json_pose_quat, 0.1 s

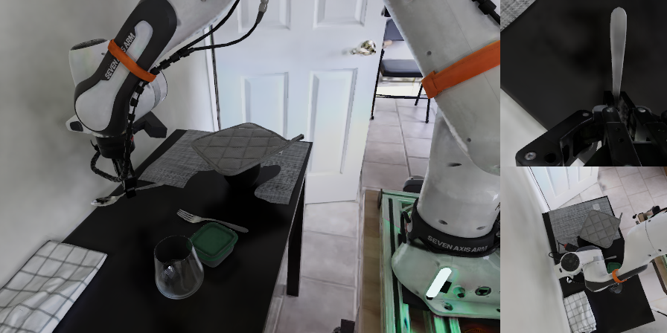R 667 -32 71, 3 -1 -100, -76 65 -3, 6. Camera 178 498 551, 27 -79 -54, -95 -29 -4
{"arm": {"position": [0.667, -0.032, 0.071], "rotation": [0.009, -0.417, 0.909, -0.012], "gripper": 0.006}}

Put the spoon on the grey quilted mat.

{"arm": {"position": [0.624, -0.055, 0.149], "rotation": [0.000, -0.418, 0.908, -0.004], "gripper": 0.000}}
